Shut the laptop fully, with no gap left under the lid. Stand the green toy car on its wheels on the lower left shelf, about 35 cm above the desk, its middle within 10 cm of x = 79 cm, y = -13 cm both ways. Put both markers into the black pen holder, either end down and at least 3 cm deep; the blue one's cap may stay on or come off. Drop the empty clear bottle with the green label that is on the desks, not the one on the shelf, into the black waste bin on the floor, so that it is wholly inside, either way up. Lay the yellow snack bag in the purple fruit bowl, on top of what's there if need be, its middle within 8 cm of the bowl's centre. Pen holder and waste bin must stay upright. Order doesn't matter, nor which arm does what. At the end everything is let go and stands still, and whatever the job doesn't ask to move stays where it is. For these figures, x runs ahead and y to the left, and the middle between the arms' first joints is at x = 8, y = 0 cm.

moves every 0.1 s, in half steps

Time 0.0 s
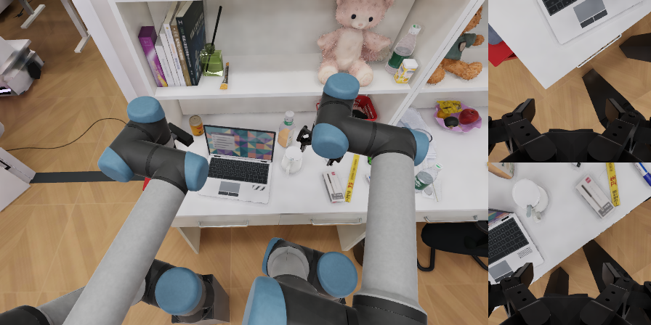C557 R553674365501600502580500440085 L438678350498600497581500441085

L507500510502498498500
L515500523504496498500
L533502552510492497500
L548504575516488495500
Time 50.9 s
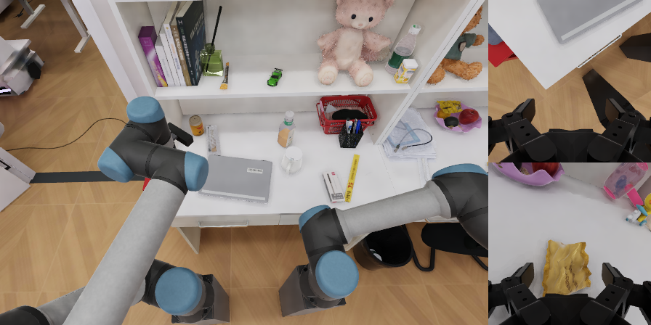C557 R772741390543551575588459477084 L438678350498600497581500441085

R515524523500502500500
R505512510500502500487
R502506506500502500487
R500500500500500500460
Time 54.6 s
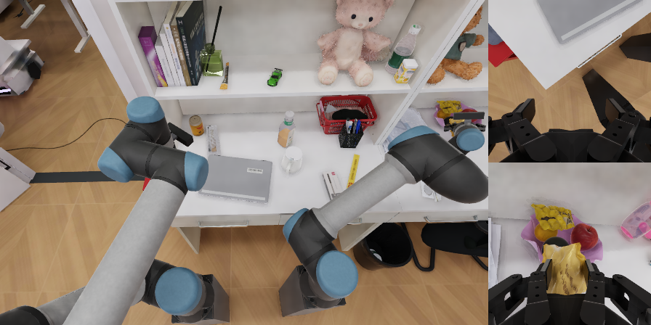C557 R738721444555549568583459462039 L438678350498600497581500441085

R517480625502510498490
R564490614504508498490
R582498609502508498490
R579512588502506498490
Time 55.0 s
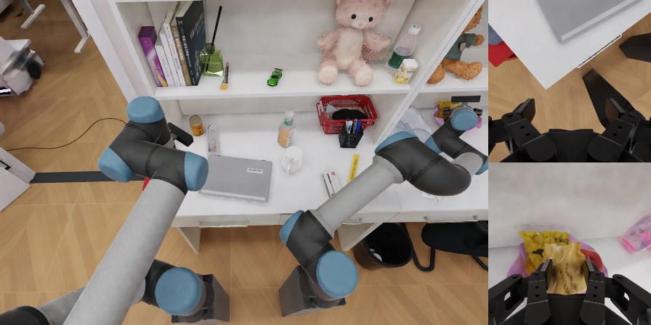C557 R748721464559548565581459457039 L438678350498600497581500441085

R558522569
R536524544
R526518531
R511510517
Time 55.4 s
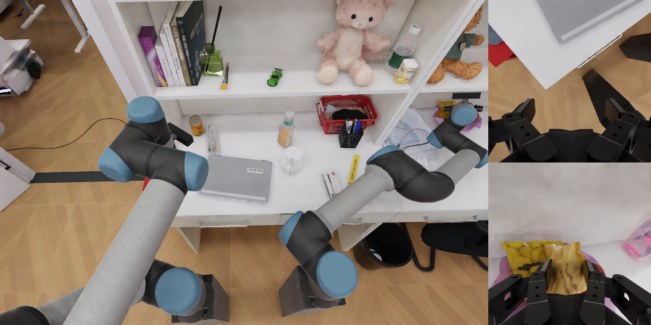C557 R756725472560547565580459456039 L438678350498600497581500441085

R504504508
R498500502
hold
hold
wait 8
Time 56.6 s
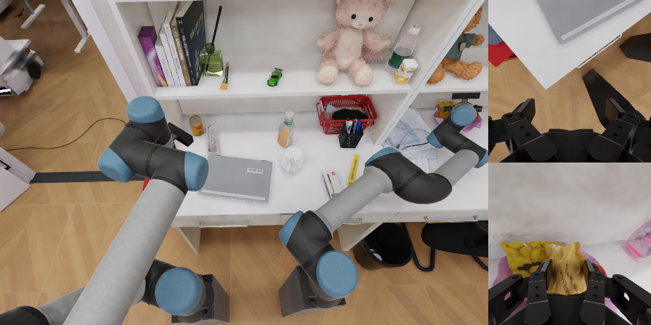C557 R756725473560547565580459456039 L438678350498600497581500441085

R498496502500500500531
R498496502500500500531
R500496500500500500531
R502498500500500500524
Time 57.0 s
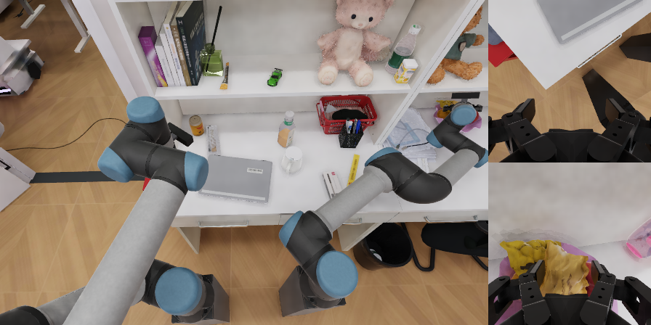C557 R755725473559548565580459457063 L438678350498600497581500441085

R502498500500500500512
R502498498
hold
hold
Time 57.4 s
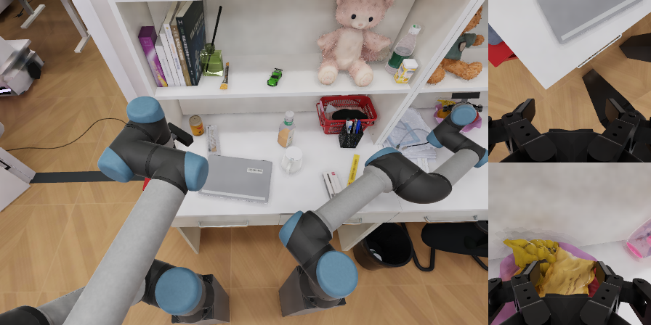C557 R755725473559548565580459457069 L438678350498600497581500441085

R502496500
hold
hold
R500504498
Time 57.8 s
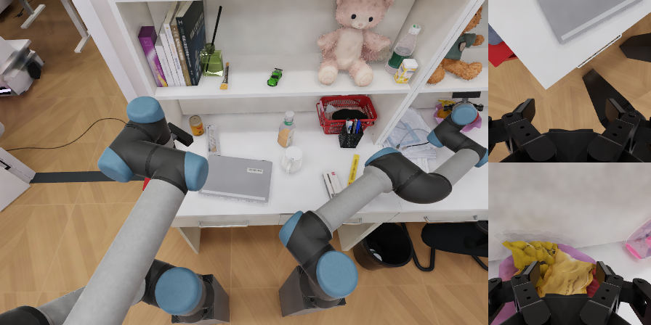C557 R756724473560547565580459457069 L438678350498600497581500441085

hold
hold
hold
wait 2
R492492492
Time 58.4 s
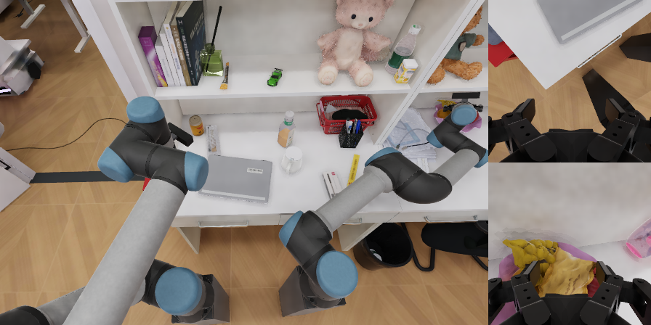C557 R755725473559548565580459457069 L438678350498600497581500441085

R485486485
R464470462500502498507
R449456445502502498507
R422454418500500498510
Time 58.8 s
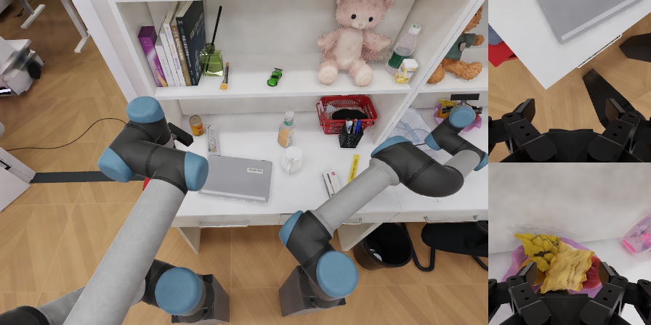C557 R748721465560547564580459456077 L438678350498600497581500441085

R411456405
R402468395500500500506
R402472393
R413480405
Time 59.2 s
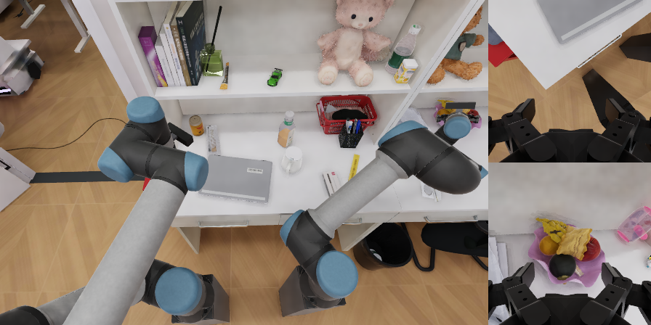C557 R731716447560547564580459456083 L438678350498600497581500441085

R422480416
R449486445
R464490462
R485494485
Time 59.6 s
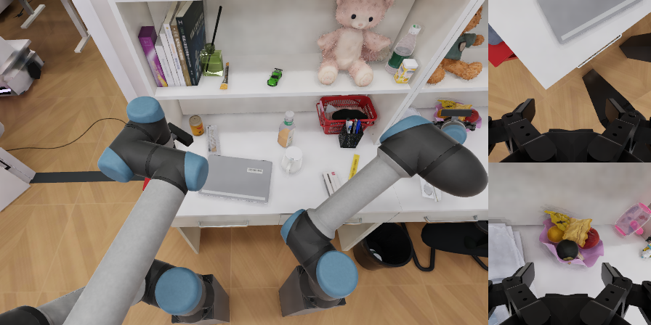C557 R722714437560547564580459456083 L438678350498600497581500441085

R492496492
R498496500
hold
hold
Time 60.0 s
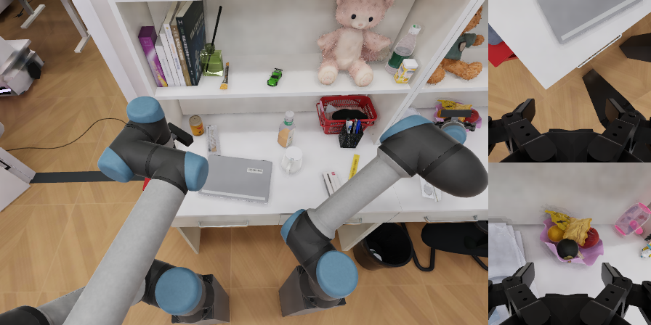C557 R722714436560547564580459456083 L438678350498600497581500441085

hold
hold
hold
hold
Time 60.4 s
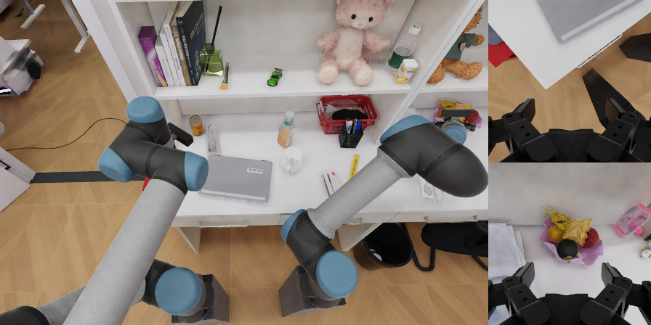C557 R721714436560547564580459456083 L438678350498600497581500441085

hold
hold
hold
hold
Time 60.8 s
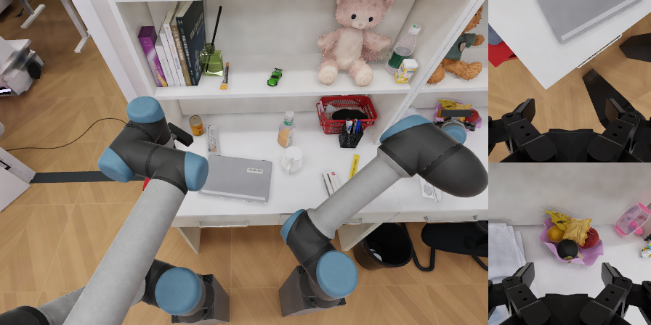C557 R721714436560547565580459456083 L438678350498600497581500441085

done
